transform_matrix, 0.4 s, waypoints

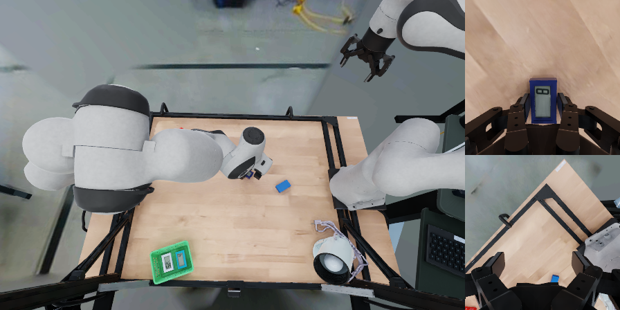R 296 -375 397, 0 0 -100, -70 -71 0, 85. L 76 -41 21, 0 0 -100, -82 57 0, 37. Camera -258 30 930, 41 -1 -91, 2 -100 2
right matrix: 0.710 -0.704 0.002 0.296 -0.704 -0.710 -0.002 -0.375 0.003 0.000 -1.000 0.397; gripper: 0.085
left matrix: -0.570 -0.822 0.004 0.076 -0.822 0.570 -0.003 -0.041 0.000 -0.005 -1.000 0.021; gripper: 0.037

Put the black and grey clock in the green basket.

right matrix: 0.710 -0.704 0.002 0.296 -0.704 -0.710 -0.002 -0.375 0.003 0.000 -1.000 0.398
left matrix: -0.570 -0.822 0.002 0.076 -0.822 0.570 0.001 -0.042 -0.002 -0.001 -1.000 0.021; gripper: 0.000
